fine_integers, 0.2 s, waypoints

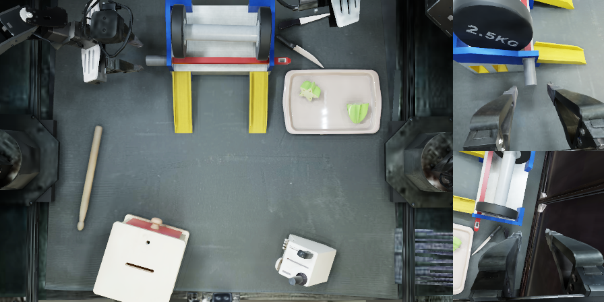R 295 -119 265, 24 52 -82, 89 23 40, 30. L 218 178 94, -4 -69 -72, -100 -1 6, 41. Camera -1 1 854, 3 -1 -100, 1 -100 1
29494,-11885,26519,-16630,-23737,-8961,3022,21786,17764,9376,17864,-17339,6560,4142

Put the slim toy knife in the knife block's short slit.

30448,-13192,24748,-16439,-23640,-8417,2966,21794,17750,9396,17850,-17362,6561,4222
